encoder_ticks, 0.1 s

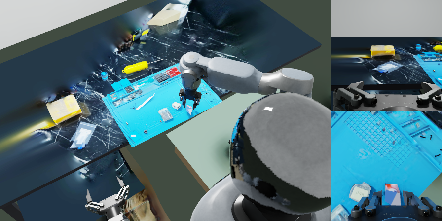R joints 4 49 -42 73 154 -9 83, 562 -282 18, 6 -8 -100, -77 -64 0, 37. L joints 98 -82 -35 -129 -9 15 6, 418 207 113, 95 -14 -28, -14 -99 2, 103. Camera -57 269 1128, 48 -33 -81, -56 -83 0
2091,2608,1573,2882,3795,1945,2997,37,3167,1116,1655,584,1942,2223,2117,103

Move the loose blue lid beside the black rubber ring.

2095,2608,1575,2885,3797,1946,3003,38,3167,1116,1655,584,1942,2223,2117,103
